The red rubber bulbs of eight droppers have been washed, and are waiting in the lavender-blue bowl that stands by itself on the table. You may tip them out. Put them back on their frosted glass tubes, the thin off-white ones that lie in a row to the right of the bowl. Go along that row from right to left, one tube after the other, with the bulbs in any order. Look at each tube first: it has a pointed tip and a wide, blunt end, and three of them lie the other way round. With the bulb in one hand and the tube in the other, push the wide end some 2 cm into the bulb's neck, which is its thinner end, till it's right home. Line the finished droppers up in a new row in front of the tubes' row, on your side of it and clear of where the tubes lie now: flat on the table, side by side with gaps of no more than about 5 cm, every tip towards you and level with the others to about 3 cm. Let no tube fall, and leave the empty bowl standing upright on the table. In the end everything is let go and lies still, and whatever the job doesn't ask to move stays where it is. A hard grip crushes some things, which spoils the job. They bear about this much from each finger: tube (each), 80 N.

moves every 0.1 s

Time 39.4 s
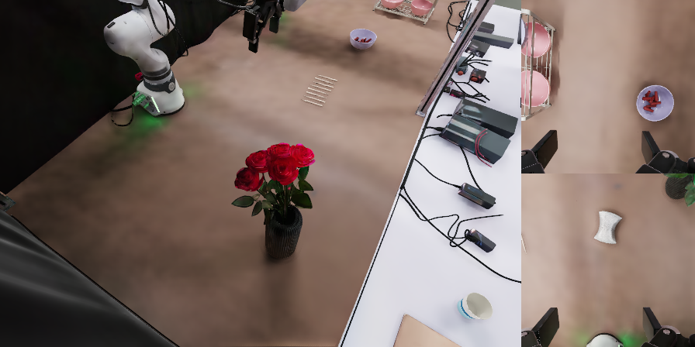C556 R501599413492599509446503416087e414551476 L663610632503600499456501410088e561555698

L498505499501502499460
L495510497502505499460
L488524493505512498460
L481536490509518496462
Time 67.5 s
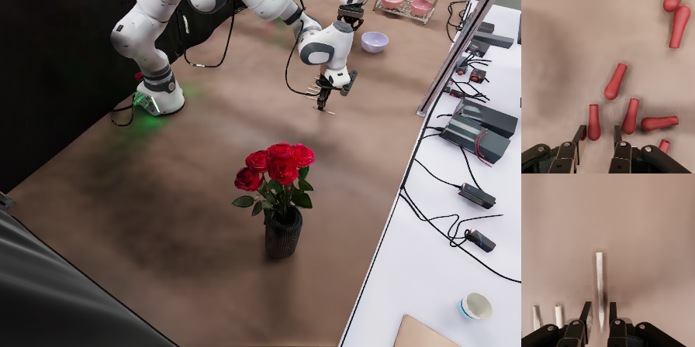C556 R566713479498600502454501411021e464585474 L617713621499600500408499539032e582566697

R510509496498499498500 L506504495
R510508496497499498500 L506502495
R510509496497499498500 L506502495
R509509496497499498500 L506502496
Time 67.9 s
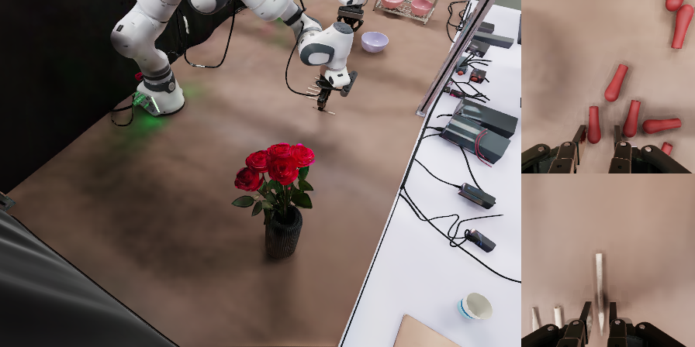C556 R566713479498600502454501411021e465586474 L617714621499600500408499539032e583567697

R509510496497499498500 L506503496
R509510496497499498500 L506503496
R510510497497499498500 L505503496
R510510497497499498500 L505504496
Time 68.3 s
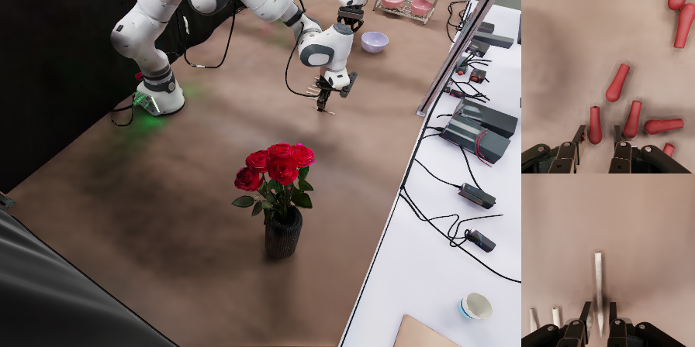C556 R566714479498600502454501411021e465586474 L617714621499600500408499539032e583567697

R510510497497499498500 L504504496
R510510496497499498500 L504505496
R510510496497499498500 L504505497
R510510496497499498500 L503506497
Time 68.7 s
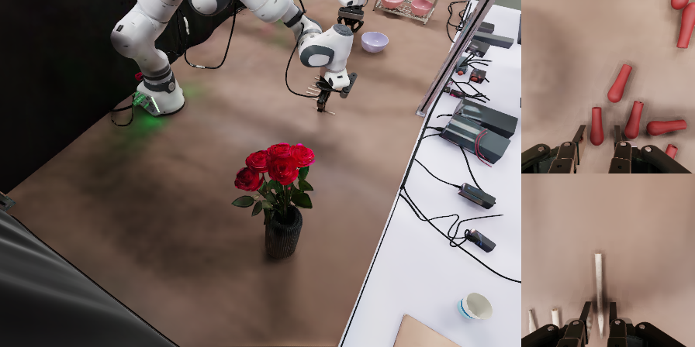C556 R566715479498600503454501411021e465587474 L618715621499600500408500539032e584567696

R510510496497499498500 L503506497
R510510496497499498500 L502506497
R510510496497499498500 L502506498
R510509496497499498500 L501506498
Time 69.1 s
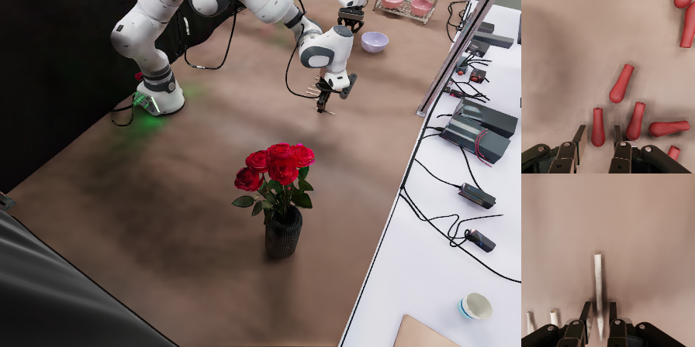C556 R566716479498600503454501411021e466587474 L618716620500600499408500539032e584568696

R509508496497499497500 L501505498
R509508496497499497500 L501504498
R509507497497499498500 L501504498
R507507497497499499500 L501504498
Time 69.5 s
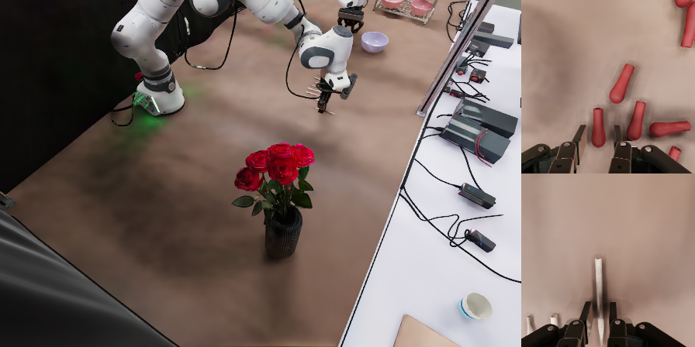C556 R567716479499600502454501411021e466588474 L618716620500600500408500539032e584568696

R505506498 L501504498
R504506498 L501504498
R502506497 L501504498
R502506497 L501504498
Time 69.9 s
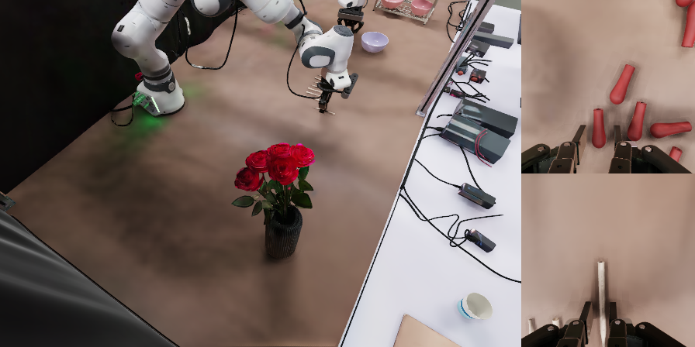C556 R568716479499600501455500411021e466588475 L618716620501600500408501539032e584568696

R501506497 L500504499
R501506498 L500504499
R500506498 L500504499
R500506498 L500504499
R500502498 L500501499
R500499498 L500498499
R500499498499500500479 L500498499500499501468
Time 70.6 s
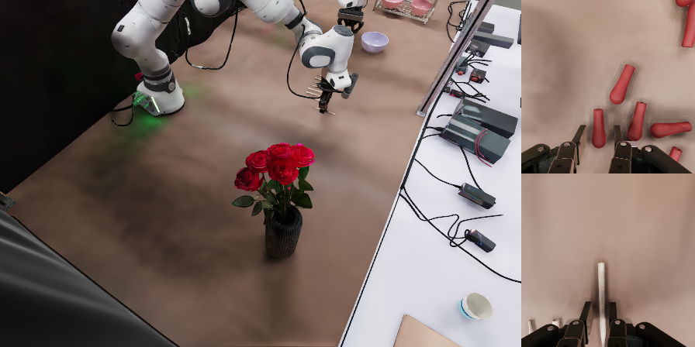C556 R568716479499600501455500411021e467588475 L618716620501600500408501539031e584568696

R500499498499500500479 L500498499500499501468
R500499498499500500480 L500496499500499501470
R500500500500500500495 L500500500500500500500
R500500500500500500495 L500500500500500500504
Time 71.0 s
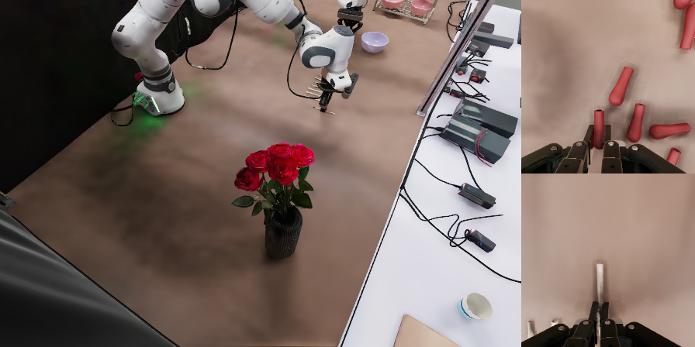C556 R569716478500600500455500411005e467588475 L618716620501600500408501540013e584568695

R500500500500500500495
L500499500
hold
hold
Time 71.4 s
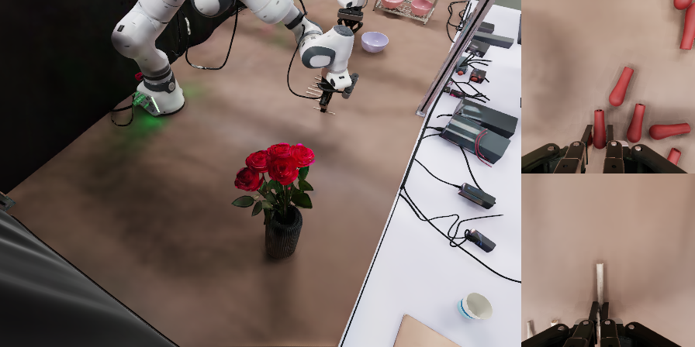C556 R569716478500600500455500410005e467588475 L618716620501600500408501540018e584568695

L500499501500500500483
L500499501500500500483
L500499501500500500485
L499496502500500500487
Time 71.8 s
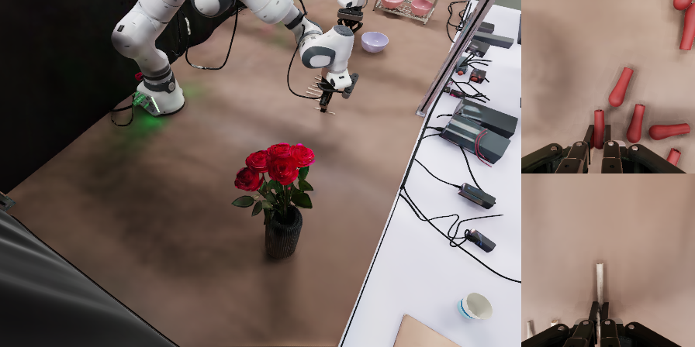C556 R569716478500600500456500410005e467588475 L618716620501600500408501540013e584568695

L499496502500500500488
L500496502500500500488
L500496502
L500496502
L500496502
L500496502
R500495500 L500491502
R500490500 L500487502
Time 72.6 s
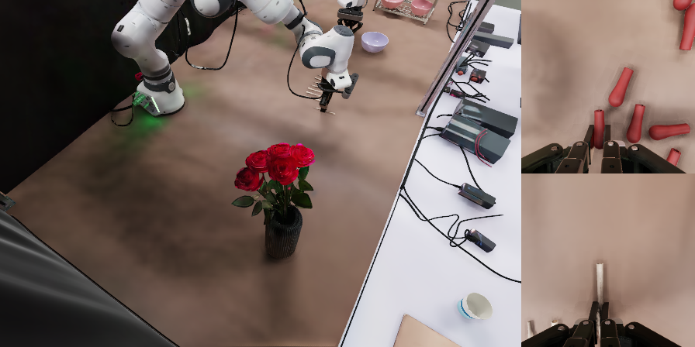C556 R569716478500600500455500410005e466588475 L618716620501600500408501540013e584568696

R499477502 L499473501
R499464503500499500495 L498461501
R494450514498491498495 L491449499502501503490
R488440524495484495495 L484443497504502506490
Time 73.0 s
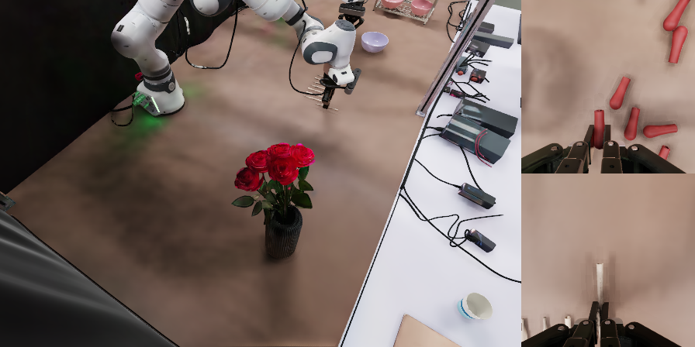C556 R572711481502600500458501409005e465586476 L616708617498600499408498539013e581565698

R479436544490471491495 L471442489506503511490
R469437560486461488495 L461444481507504516490
R461449574481453486495 L452455471507504521490
R455460581477448486495 L447465465507504524490
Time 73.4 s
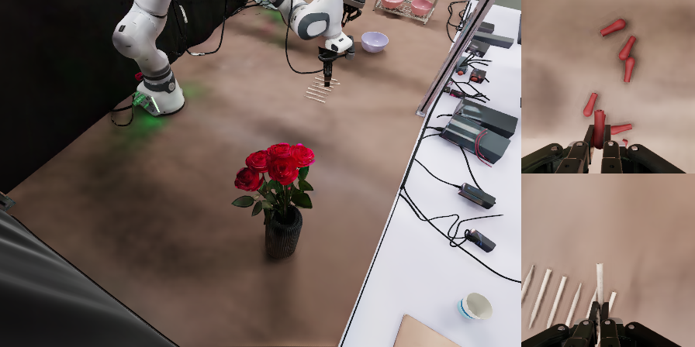C556 R571696500518598490494491401005e458575483 L605693612484598508410482540013e576562698

R453474582473447487495 L445479460506504527490
R454483579471448489495 L441491455505504530490
R459488574470451492495 L438499449504503530490
R464489572469453494495 L437503446503502529490
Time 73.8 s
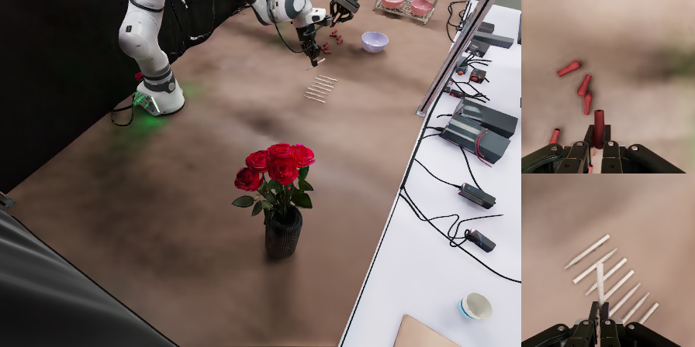C556 R560693530538590479544462419005e451568496 L588688602463591517419460542013e582568691

R472488564473459498495 L439503442502501522490
R477486555475465502495 L441501440501500517490
R486487538481474504495 L449497443500500511490
R495487525485481503495 L457494449500500507490
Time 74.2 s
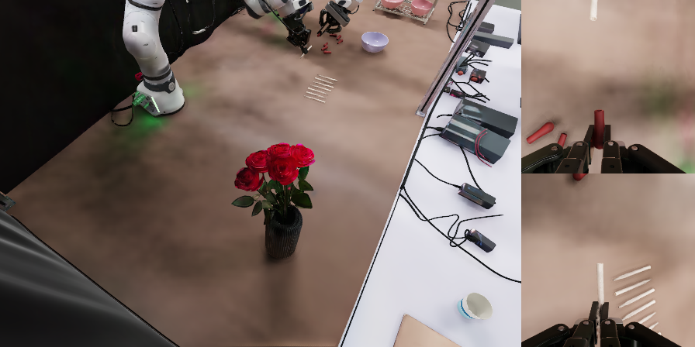C556 R553692551546585475568448448005e449568505 L571691586451585518426448543013e589580681

R503489510491489502495 L471492460501500505490
R506493501494494501495 L481492469501499504490
R505496496495496501495 L491493480501499503490
R504497495496497501495 L496494488500499503490
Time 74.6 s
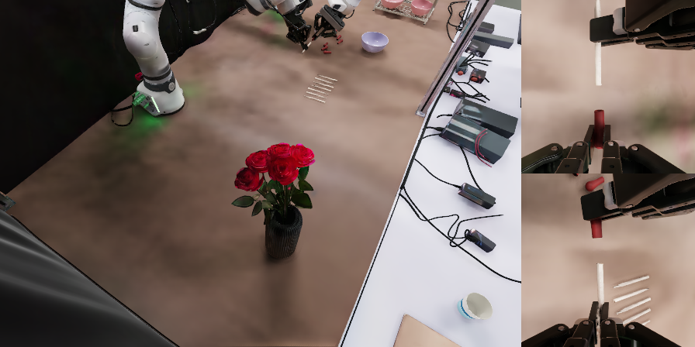C556 R553691554547584475571446454005e449569507 L565690577451585519426448543013e588584674

R502497495496498501495 L498495494500499504490
R502496494496498501495 L498496497500499504490
R501495494496498501495 L497496497501499504490e498501496
R501495494497498501495 L496495497500499504490e497500496
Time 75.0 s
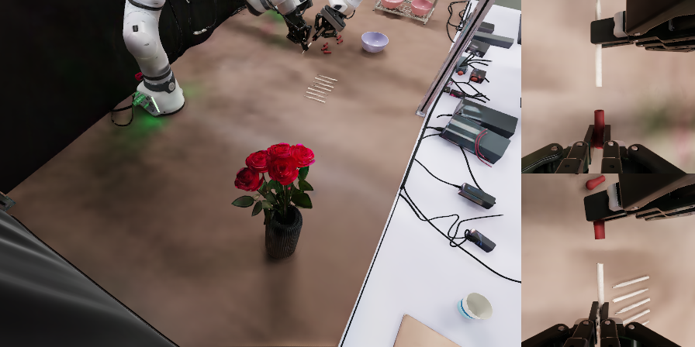C556 R554691553547584474572446456005e449569507 L566690577450584519426447542013e588584674

R500495496 L496496496
R499496496 L497497497
R499497497 L498498499
R498497497
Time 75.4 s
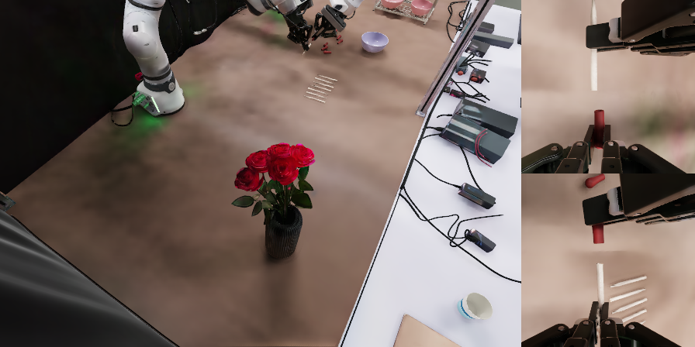C556 R555691553547584473573446458005e449569507 L565689576448583518427445541013e588584673

R498497499
R497497500
R497497500
R497498500
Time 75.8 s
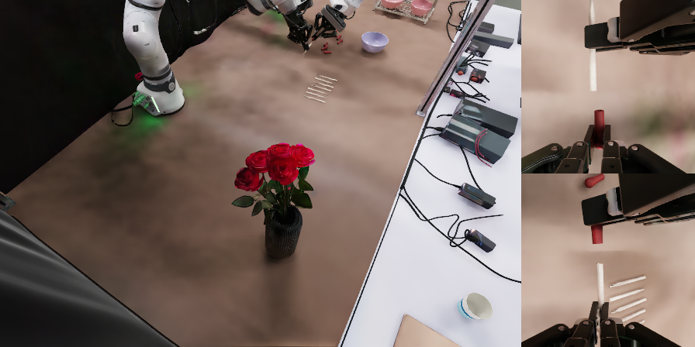C556 R555690553548584473573445458005e449569507 L565689576447583518428445542013e588584673

R497498499
R497499499
R497500499
R497501498
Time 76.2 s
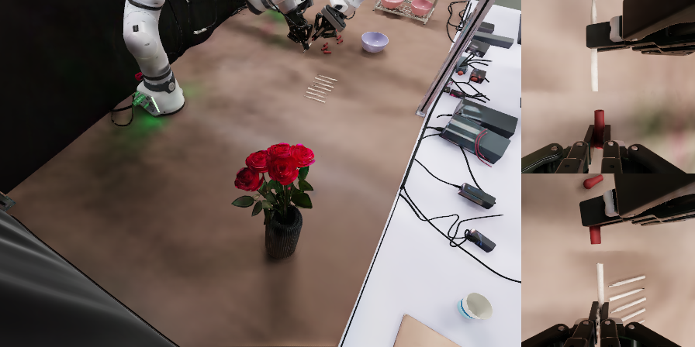C556 R555690553547584473572446457005e449569507 L565689576447583518428445542013e588584673

R497501499
R497501499
R497501499
R498501499
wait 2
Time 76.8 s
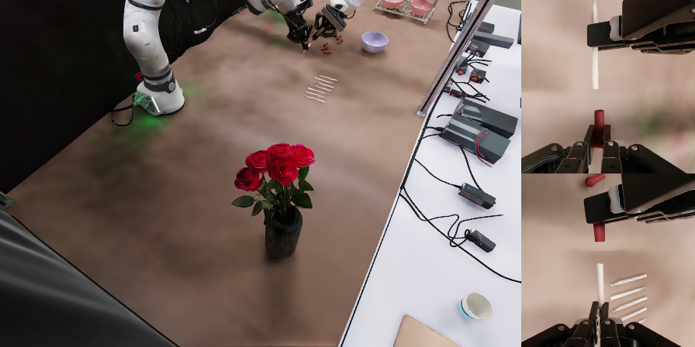C556 R554690553547584473573446457005e449569507 L565689576448583518428445542013e587584673

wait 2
L499501500501501499490
L498501499
L497502495
L497502491501502499490
L497502487
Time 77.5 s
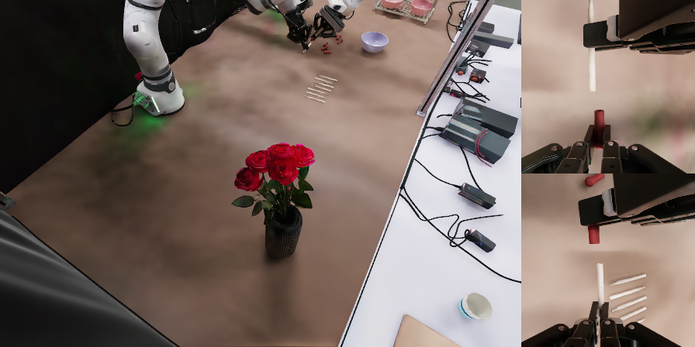C556 R554690552547584473572446457005e448568507 L564689575448583519428445543013e587584672

L498502485502502499490
L498503484
L499504484
L500506487
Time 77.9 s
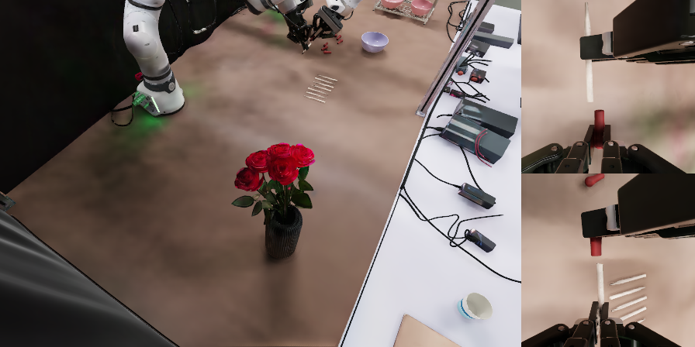C556 R554690552547584473572446457005e448568507 L562688573450584521428446544013e585585669

L501507490
L502508492
L502508493
L502507493
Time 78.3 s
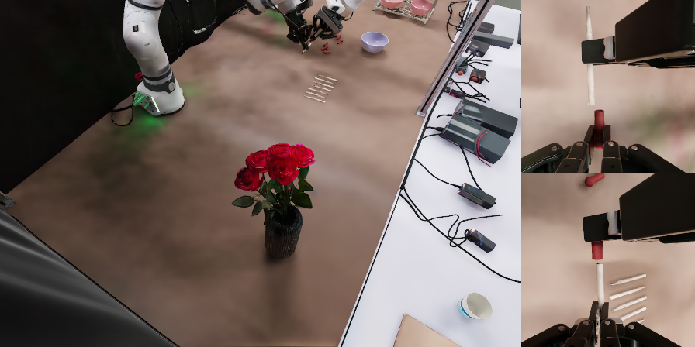C556 R554690552547584473572446457005e448568507 L562689572450584521428446544013e585586668

L502507493
L501506495
L501504497
hold
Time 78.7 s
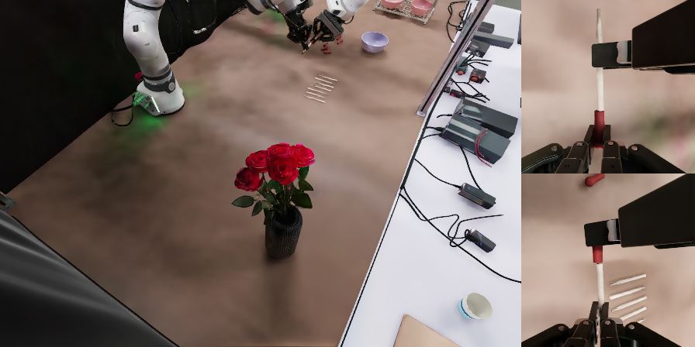C556 R554690552547584473572446457005e448568507 L563691570448583521428445542013e586589667

L500498500
L500497501
L500497501
L500497501
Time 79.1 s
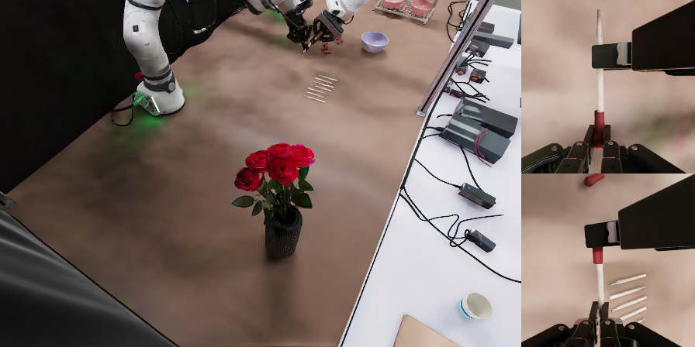C556 R554690552547584473572446457005e448568507 L563691570449583522428445543013e586589667

L500498502
L500498502
L500498502
L500498502
L500498502
L500498502
L500499502
L500499502
L500500502
L500501502
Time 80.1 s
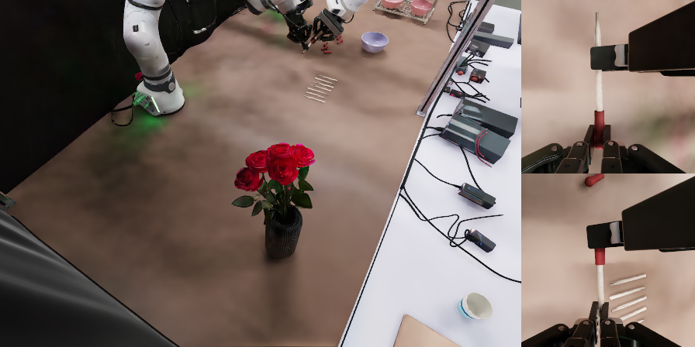C556 R554690552547584473572446457005e448568507 L563690570449583521428445543013e586589667

L500501502
L500501502
L500502501
L500501501
hold
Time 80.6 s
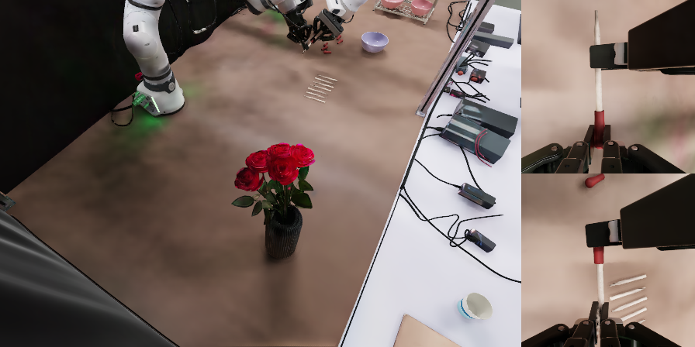C556 R554690553547584473573446457005e448568507 L563690571449583522428445543013e586589667

L500501499
L499501498
L499501497
L498501496
L497501495
L496501494
L495501491
L494501489
L492501486
L491501483
L490501479
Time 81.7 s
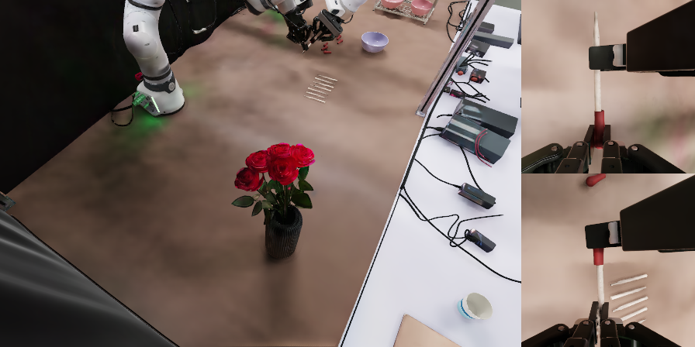C556 R554690552547584473573446457005e448568507 L562690570450584522428445543013e586589667

L488501476
R501498501 L487501474
R501498503 L485501473
R501498505 L485501473
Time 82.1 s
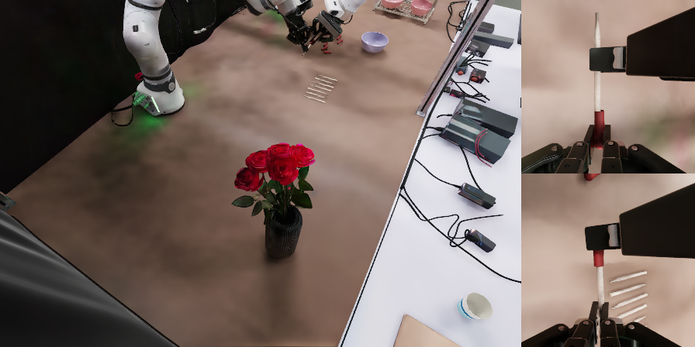C556 R554691551546584472573446457005e448568507 L562690568451584522427447542013e584589665

R502497506 L484500474
R502497507 L484500476499501503490
R502497506 L486500479500501503490
R502498505 L489500483
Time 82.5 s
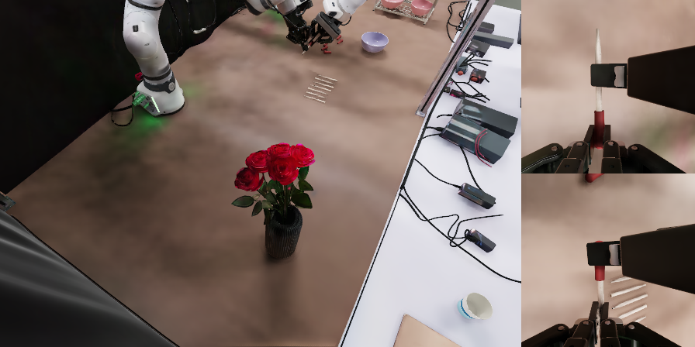C556 R553690551546584472573446457005e448568507 L560690565451585521427447543013e583590663

R502498504 L491500485
R502498504 L492500487
R502498504 L493501488
R503498503 L494501488
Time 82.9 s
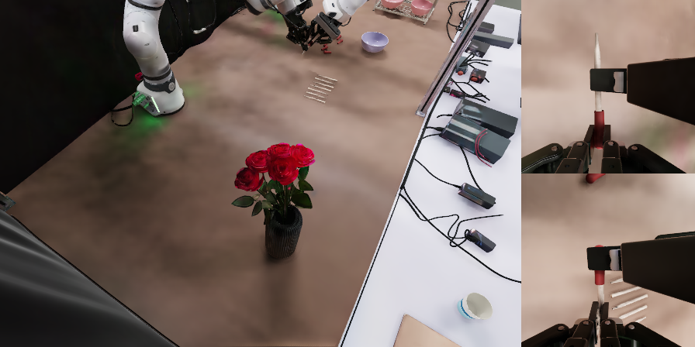C556 R553690552546584472573446458005e448568507 L559690565451584523428446543013e583591662

R503498503 L494501487
R503498503 L494501488
R503498503 L495500488
R504498503 L495500488
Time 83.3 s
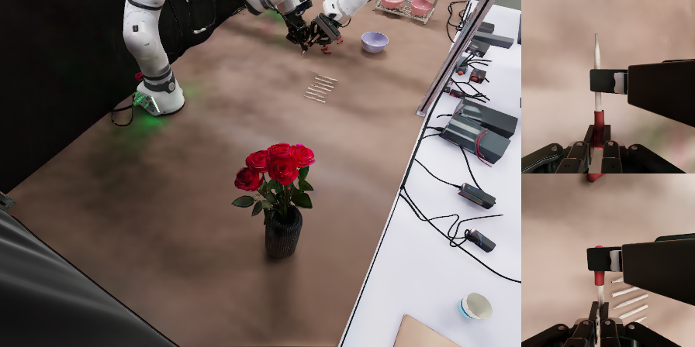C556 R553691552546584472573446458005e448568507 L559691565450583523428445543013e583593662

R504497503 L496500488
R504497504 L496500489
R504497504 L497499491498499500524
R504497504 L498499493498499500524
R504497504 L506498505498499500524
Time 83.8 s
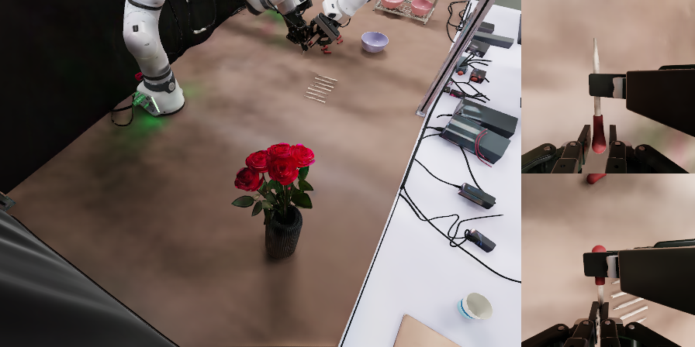C556 R553690552547584473573446457005e448568507 L558690564450583523429445543029e584592662

R503498502 L516498517499499500513
R499499497501503500495 L528498532
R496501494503505500495 L536497544499498499500
R485501480510516501495 L538495548501493495500
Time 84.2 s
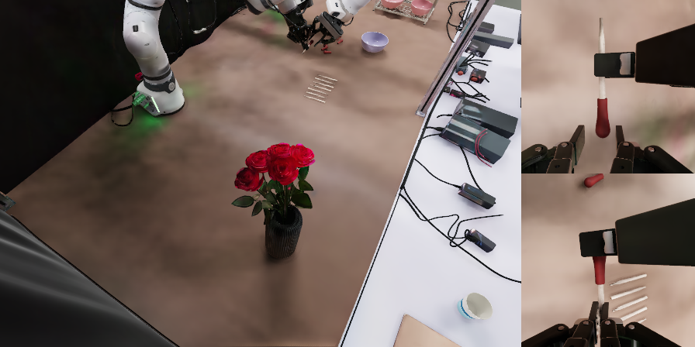C556 R554690552546585474571447454005e448568506 L564691570449583523428444541036e586590666

R476501467517526501495 L536493548504488492500
R461502447525539503495 L526493538508478486500
R449501432529549504495 L517494528512469482500
R439503423529556505495 L511495520515458477500
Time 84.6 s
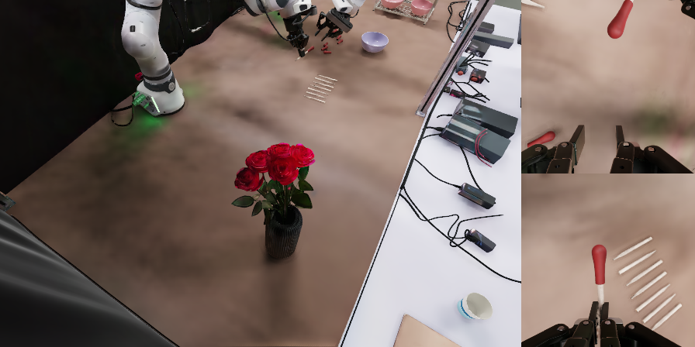C556 R547692540533592481548466419005e445564500 L571690578454586520415450517036e586582674

R434506421527559507495 L512496517516451474500
R431513424524561508495 L514497516516446473500
R431520427522562510495 L517498516514443473500
R438528437517556510495 L519501516512440474489
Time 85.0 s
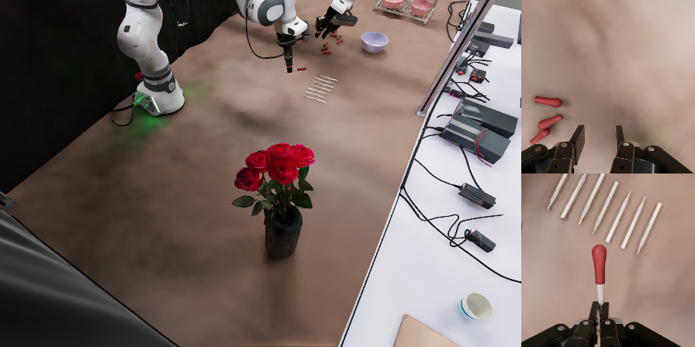C556 R531697516515599491491492401005e436558492 L573691580468594514411476461036e576572675

R446534446514550510495 L519505516509439475489
R460536464509536507495 L519509516506438476490
R472536478505525505495 L519512516504438477500
R482534493503514503495 L519513515502442480500
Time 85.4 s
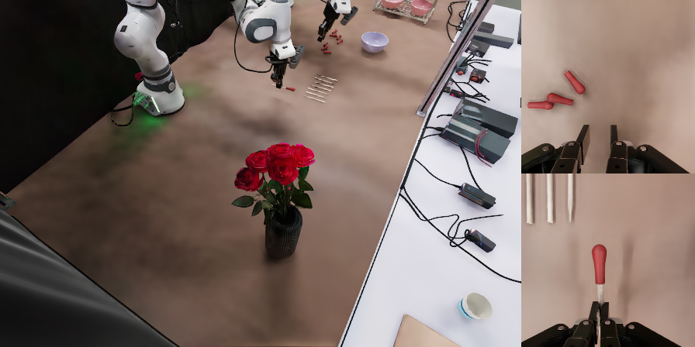C556 R521705503506600497457499410005e436558488 L575696582483598507451498413025e567566676

R489533501502508502495 L521513515500446481500
R493529504501504502495 L521512513499456483500
R494525503501503501495 L520511512498465486500
R496518502 L518507510498477489500
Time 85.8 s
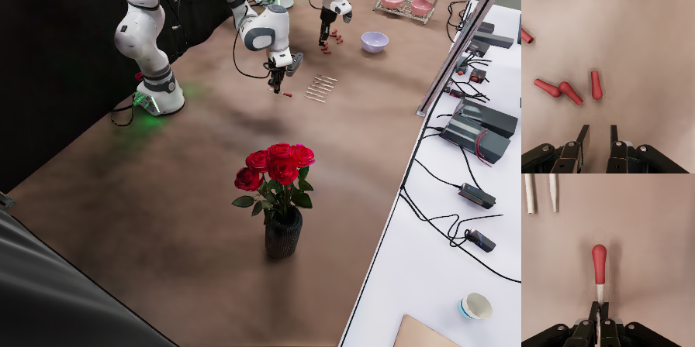C556 R519712504505600499453501412005e440560487 L576702584494600503495502400025e562564675

R497513501 L517503508498486492500
R497510500 L516498507498493494500
R498508500 L515495506498497495500
R497508501498501501516 L515494506499498495500
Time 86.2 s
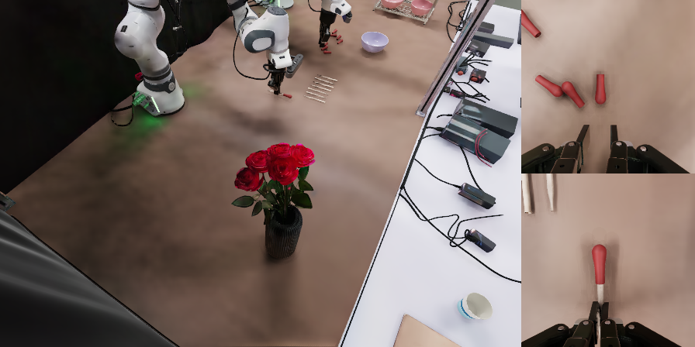C556 R519713504505600499453502412005e441561487 L577704585496600502503502400025e562565675

R497508501498501501516 L514494506499499495500
R497508501498500501516 L514494506499500495500
R498508500498500501505 L513494506499500495500
R498507499 L511494505499500496500
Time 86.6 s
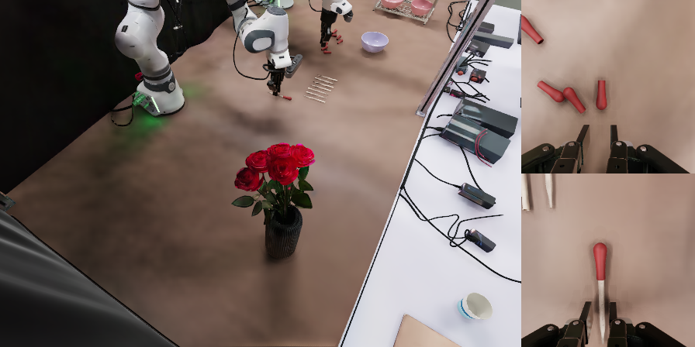C556 R518714504504600498452500412021e442561488 L579703585498600501504501400025e561564675

R499505499 L506495504
R501503499 L503496503
R502500500
R502499500
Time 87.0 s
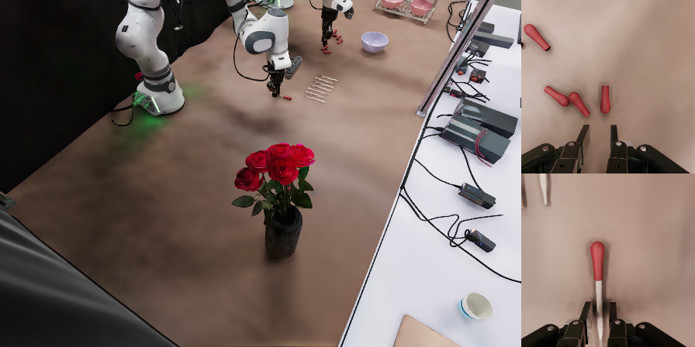C556 R518715504504600498452500412021e443562488 L581701586500600501504501400025e560563676

L500502499
L500503498
L500502498
L500502498
R499493500 L500502498
R499487500 L500502498
R501475500 L500502498
